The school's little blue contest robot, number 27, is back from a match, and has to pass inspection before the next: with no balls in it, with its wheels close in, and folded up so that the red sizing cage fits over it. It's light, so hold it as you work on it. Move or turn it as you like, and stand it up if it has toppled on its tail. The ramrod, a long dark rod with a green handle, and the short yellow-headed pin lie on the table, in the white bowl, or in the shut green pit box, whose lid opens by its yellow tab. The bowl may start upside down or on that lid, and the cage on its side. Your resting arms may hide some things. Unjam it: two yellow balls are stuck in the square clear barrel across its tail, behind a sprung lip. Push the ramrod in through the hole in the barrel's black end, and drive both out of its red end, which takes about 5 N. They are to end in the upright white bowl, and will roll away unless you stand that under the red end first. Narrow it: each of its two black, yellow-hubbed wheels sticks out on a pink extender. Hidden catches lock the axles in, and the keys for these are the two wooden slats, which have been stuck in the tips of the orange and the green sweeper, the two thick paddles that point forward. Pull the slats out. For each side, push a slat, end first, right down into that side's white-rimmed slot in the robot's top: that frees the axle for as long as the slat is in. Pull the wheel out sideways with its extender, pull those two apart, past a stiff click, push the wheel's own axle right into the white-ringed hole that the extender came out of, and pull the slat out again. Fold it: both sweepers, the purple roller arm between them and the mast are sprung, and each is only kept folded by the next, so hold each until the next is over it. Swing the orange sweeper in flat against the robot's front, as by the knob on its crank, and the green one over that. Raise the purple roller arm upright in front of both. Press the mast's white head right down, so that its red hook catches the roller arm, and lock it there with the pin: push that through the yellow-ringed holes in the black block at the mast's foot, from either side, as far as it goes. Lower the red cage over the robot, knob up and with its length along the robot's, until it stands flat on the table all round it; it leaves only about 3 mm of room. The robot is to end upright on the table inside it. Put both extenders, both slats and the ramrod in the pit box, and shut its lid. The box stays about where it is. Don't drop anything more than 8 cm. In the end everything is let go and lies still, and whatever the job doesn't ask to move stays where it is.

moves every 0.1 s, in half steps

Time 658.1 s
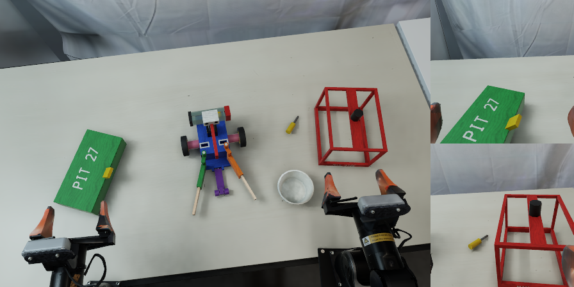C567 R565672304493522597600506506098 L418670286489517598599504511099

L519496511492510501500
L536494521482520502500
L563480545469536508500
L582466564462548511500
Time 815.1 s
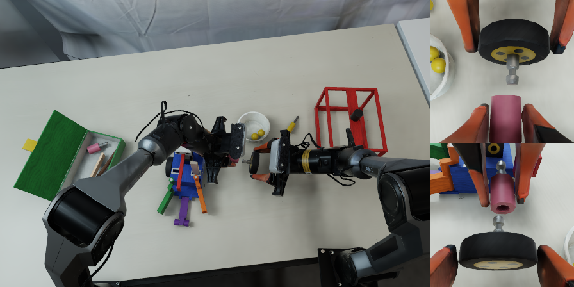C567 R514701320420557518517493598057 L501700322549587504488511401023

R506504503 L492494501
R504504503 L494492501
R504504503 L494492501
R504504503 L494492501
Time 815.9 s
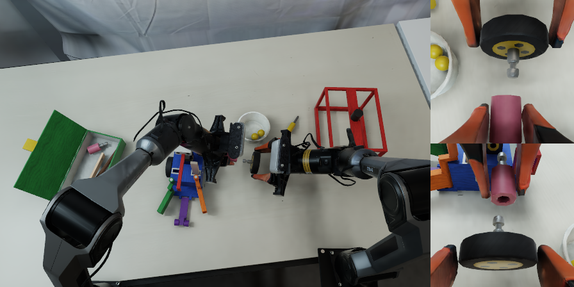C567 R515701320420558518517492598057 L500699323549587505488513402023

hold
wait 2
R502494498 L492478515506492497490
R504488499504498503490 L484456530511482491490
R504488499 L463422553518464484490
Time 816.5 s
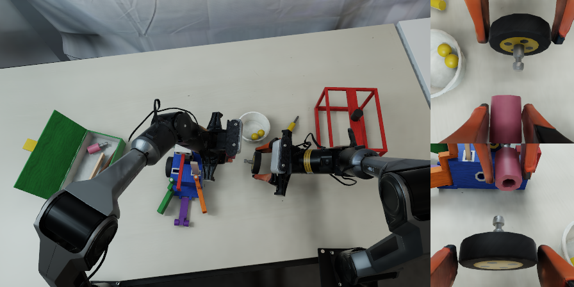C567 R516701320421558519517492598057 L498694325550586510492516402023

R500486498506498503490 L444398569523450479490
R497486496503498504490 L424392570524438475490
R495488495503496504490 L409396564522432471490
R491492491501494504490 L393426546516430470490
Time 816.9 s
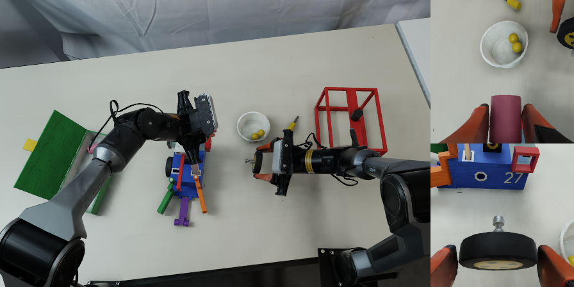C567 R516701320421558519517491598057 L485677335552576537525528407023

R488496486501492504490 L382450535510428471490
R451526477492486499490 L372486519504426472490
R416558466483480494490 L366510508498426473490
R389564483483488490490 L361536495495424477490
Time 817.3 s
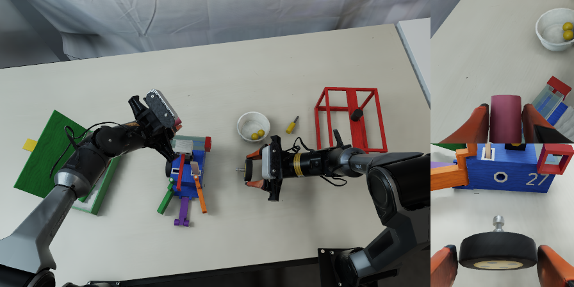C567 R508707315421561508508496600057 L463675336543569558562524425023

R386554509489500488490 L360550489492424481490
R404530523495508491490 L359560481492424485490
R422514526499510496490 L358566475492424487490
R455502518498508500490 L357566467491424491490
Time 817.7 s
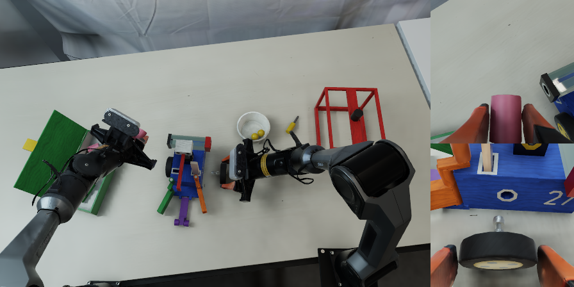C567 R494713317425566507508498600057 L441686332522571567589514456023

R476498511500506500490 L358566461491424495490
R489496507 L359562451490424499490
R491496505 L358558445490422499490
R491494505 L359552435490422501490
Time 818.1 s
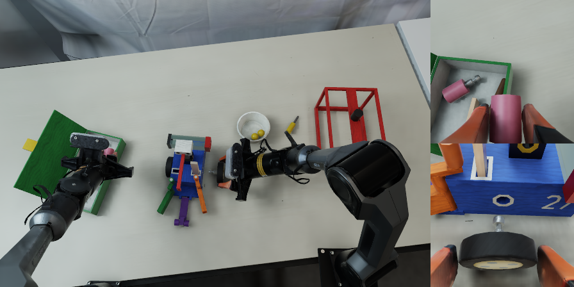C567 R493714318426566508509499600057 L418696323495575566599512494023

R491494505 L361546427489420505490
R493494505 L366540417489422509490
R496496501 L369536408487422510490
L407526429491444509490
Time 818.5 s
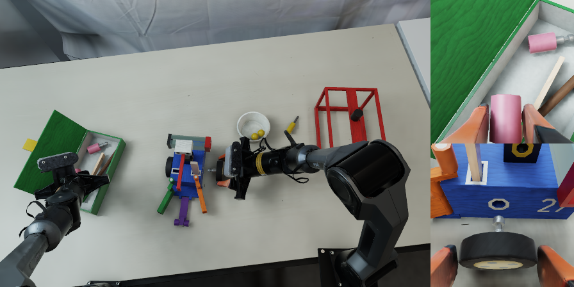C567 R492713318425566509510498599057 L398702310466578553592516534023

L444516454493466507490
L473518476496482503490
L485522488498490502490
L489544490498492502490
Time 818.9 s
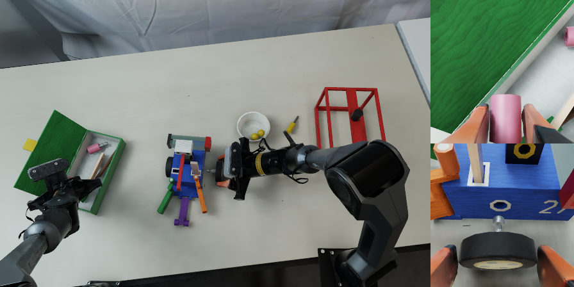C567 R492713318425566509510499599057 L393705307460578549588518544023

L491562493
L493558495
L494546499
L494524499
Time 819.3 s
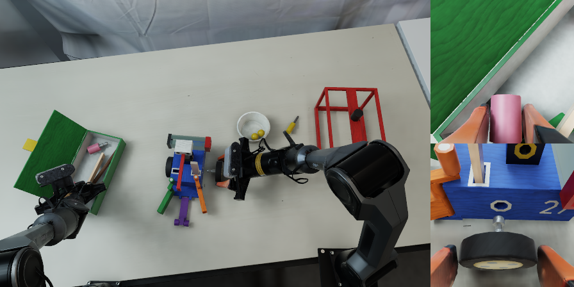C567 R492713318425566508510499599057 L393713306460578547588518544023

L494512499
L494506497
L494504497
L494504497
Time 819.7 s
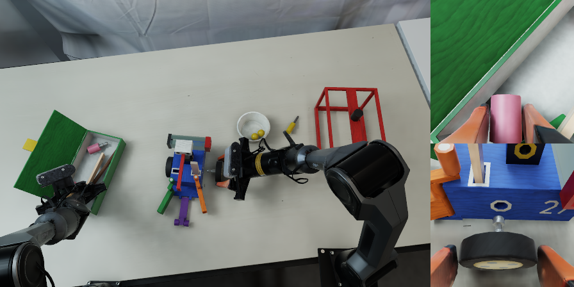C567 R492713318425566508510499599057 L393713306460578548588518545023

L494506497
L495504495
L496502497
hold
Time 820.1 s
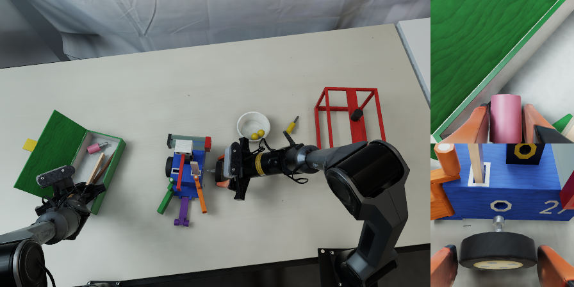C567 R492713318425566508510499599057 L392714306458578547587519545023

hold
hold
L500500500500500500514
L500500500500500500513
L500500500500500500510
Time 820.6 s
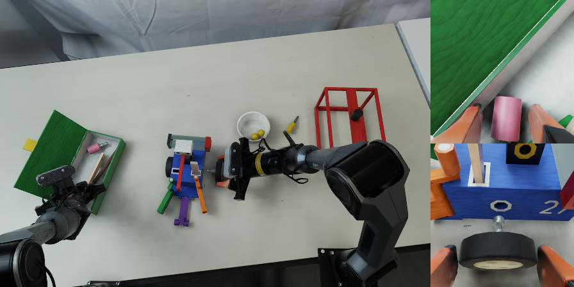C567 R492713318425566509510498599057 L392714306458578547587520545034

hold
hold
hold
L502476498
L502454498
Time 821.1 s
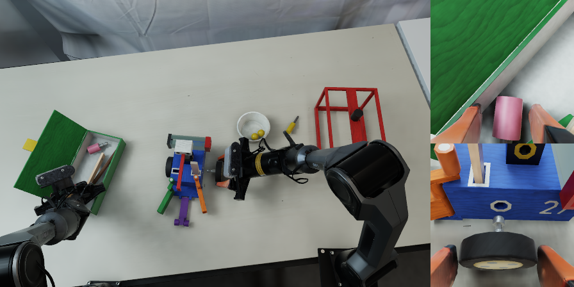C567 R492713318425566509510498599057 L392712305457577547587520545035

L502448500
L505454505
L507470509501504496500
L510480513503506496500
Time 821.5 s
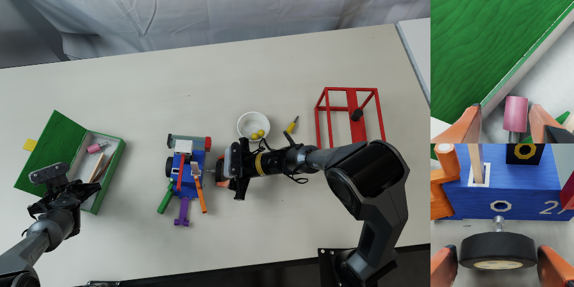C567 R492713318425566509510498599057 L392707305457578546587521545035

L533484539501530496500
L554482564501552494500
L574480577499570494466
L586482578497580496466
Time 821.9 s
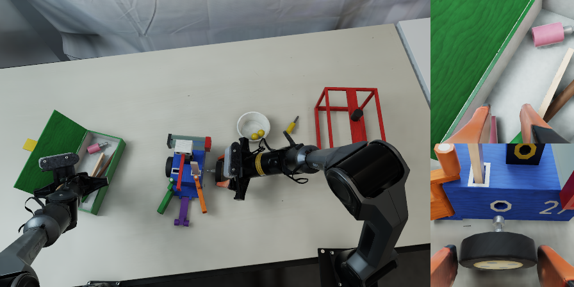C567 R492713318425566509510498599057 L400705313473579554596519521010

L592486567493582495481
L593488557493582495500
L595488545489580494500
L594488537487582494500
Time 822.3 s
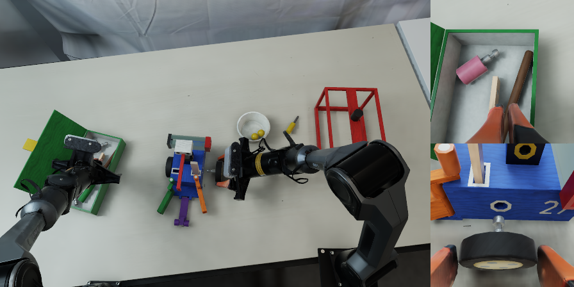C567 R492713318425566509510498599057 L413703323500582557596516476000

L593490527485580494500
L594490519485580492500
L593492511483580492500
L594492505483582492500
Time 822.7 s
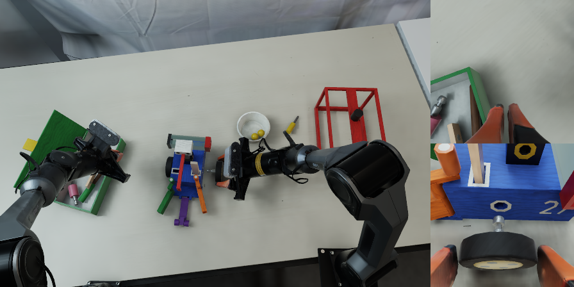C567 R492713318425566509510498599057 L427703327525586543578508438000

L593496498481582491500
L590498494481582491500
L586506487481582489500
L585512481483580490500
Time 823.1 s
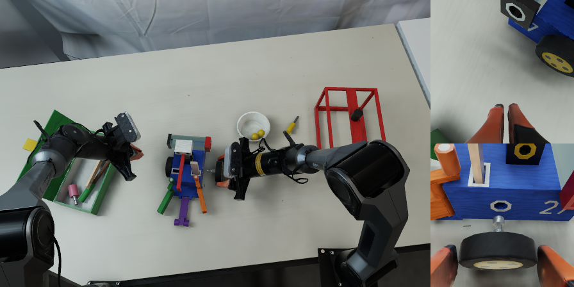C567 R492713318425566509510498599057 L440704327544588519544497410000

L576522476485576492500
L566530475487572494500
L550530476488558496500
L535526479492544499500
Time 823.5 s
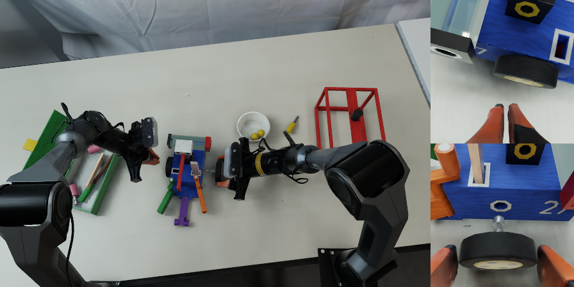C567 R492713318425566509510498599057 L450710324548588496511489401000

L522512485496528497500
L513500492498516498500
L509492495499510496500
L509490495498506498500
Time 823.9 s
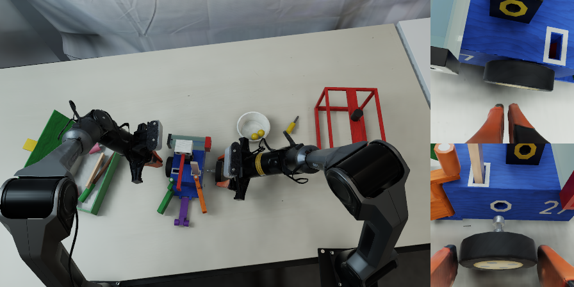C567 R492713318425566509510498599057 L451712323547588492504488401000

L509492495498506498500
L507492495498506498500
L507492495
L504496497
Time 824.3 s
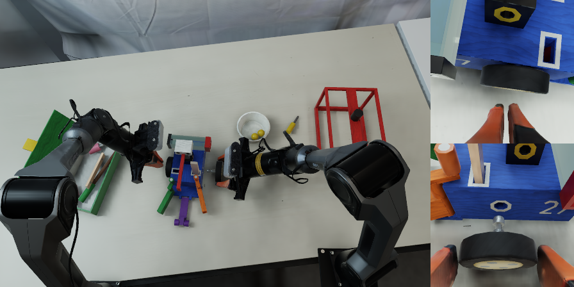C567 R492713318425566509510498599057 L452711323548587490502487401000

hold
hold
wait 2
R494502503 L510506501502500500500
R485502508502504500490 L520512505504502501500
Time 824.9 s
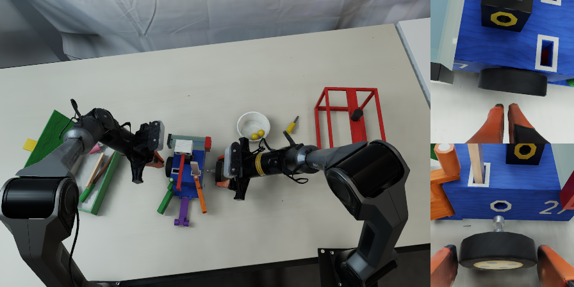C567 R492713318425566509510499599057 L453711323548587489500487401000

R481502508 L522512505
R479502509 L522512505
R481502508 L516508504
R481506506 L512506504
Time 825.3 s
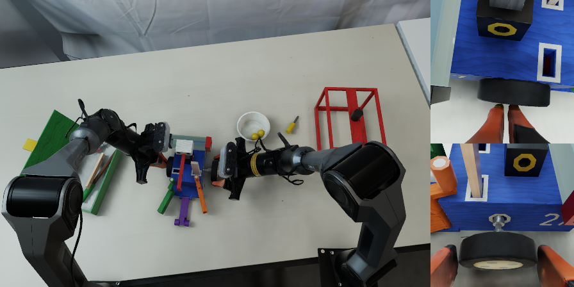C567 R489713319425566510512498599057 L455712323547588490498489401000

R483508508 L510504501
R481506508 L512504500
R479504507 L512504498499496496500
R479504507 L510504497
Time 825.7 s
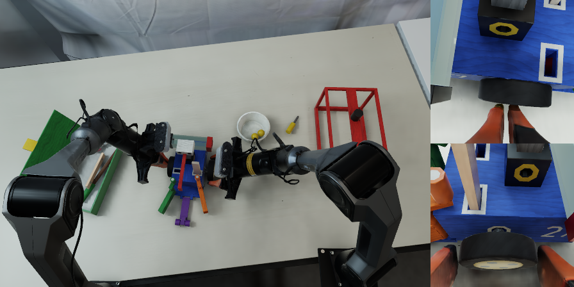C567 R486713319425566510511497599057 L455712323547588490499490401000

R477502507500500502490 L511502495
R477500505 L511502495
R481498504 L509502495
R483496504500498502490 L511502493496500497500
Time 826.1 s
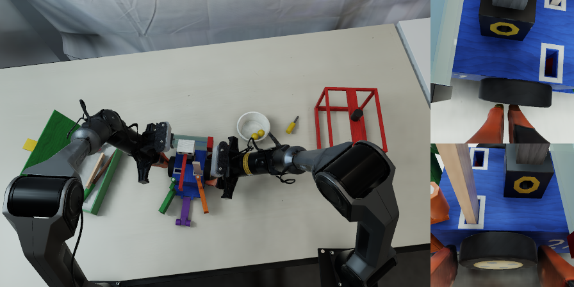C567 R484713319425565511512497599057 L456712323547587490499490401000

R481492504501498504490 L513502492
R481492504 L513500494
R477488503501498506490 L517500492
R473482502501496508490 L522500489497500496500
R471482502501496508490 L522500489497500496500
R473482502501496508490 L520500489497502496500
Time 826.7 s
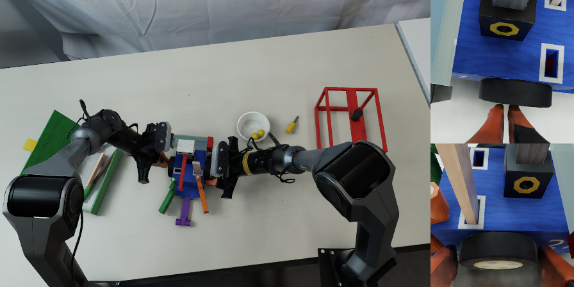C567 R484713319425566510512497599057 L456712323547588490499490401000

R473484502501496508490 L520500489495500495500
R473484502501496508490 L520500489495500495500
R473484502501496508490 L520500489495500495500
R473482502501496508490 L520500489495500495500
R473484502501496508490 L520500489495500495500
R473484502501498508490 L520500489497500496500
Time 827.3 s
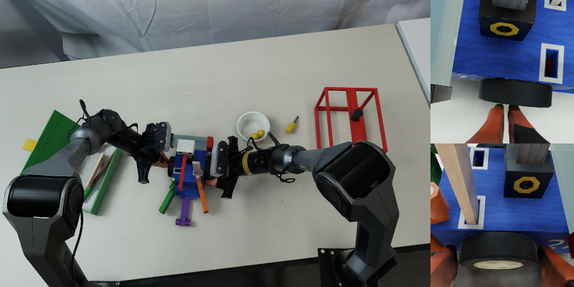C567 R484713319425566510511497599057 L456712323547588491499490401000

R473482502501498508490 L520500489497502496500
R488492500501498504490 L511500493498500498500
R500500500500500500490 L500500498500500500500
R498500500500500500518
R498498500500500500518
R498498500500500500514
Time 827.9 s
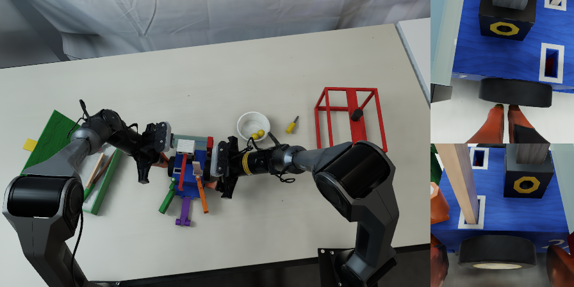C567 R484713319425566510511497599073 L456712323547588491499490401000

L504500499
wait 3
L488494500
L472488500
L463472503502498500500
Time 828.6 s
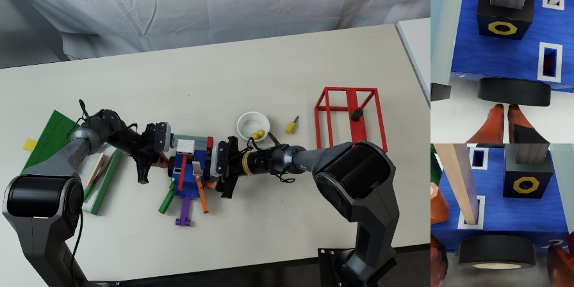C567 R484713319426566510512497599073 L455712323548587490499489401000

L457456504
R518490498 L457448506506496503500
R537482495 L460446509507496505500
R548480490 L471462508505496505500
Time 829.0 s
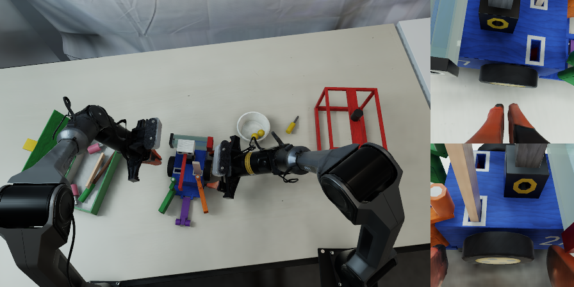C567 R486711319425566511512497599073 L451705323548587492499491400000

R554484491 L477478507
R537478493499500504500 L481490506
R521470497499500506500 L483492508
R512448487501500510500 L483492508
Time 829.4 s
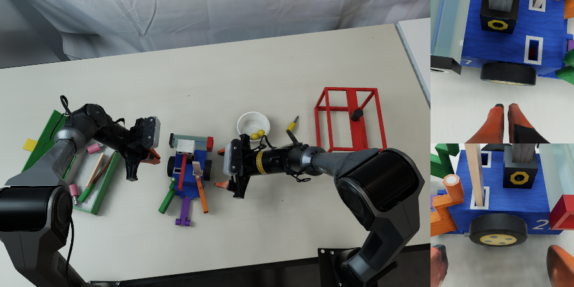C567 R491706318424564511512497599073 L451704323548587492499491400000

R511430475500500514500 L483492508
R507440465499498510460 L485494506
R501456464497496506460 L492496503
R483462474495496505468 L496498501
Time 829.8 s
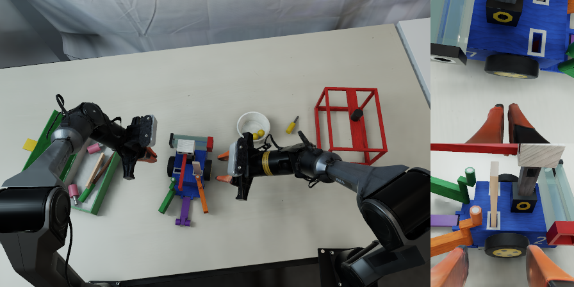C567 R492696314420559512512497599035 L449703324547588493500492400000

R470458484497496508487
R464454497497498508500
R462452511499500510500
R476468511499500506500
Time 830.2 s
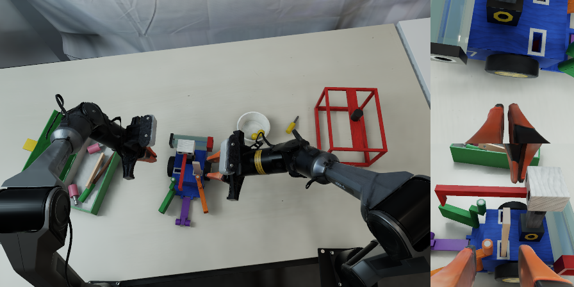C567 R485688313417555509511499599027 L449703324547588493500492400000

R491486507
hold
hold
hold
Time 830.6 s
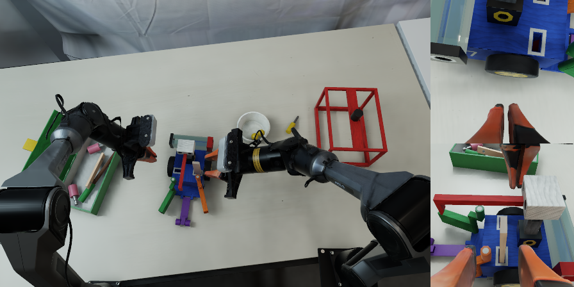C567 R485687314417555509511500599027 L449703324547588493500492400000

R491506505
R479514507
R466522510502502498500
R460532511
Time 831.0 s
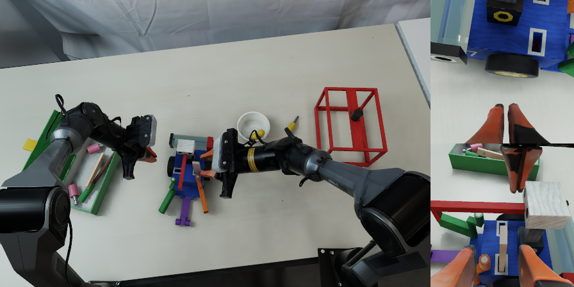C567 R481689314417555509510499599027 L449703324547588493500492400000

R468530512
R476526513
R487518510
R495512509
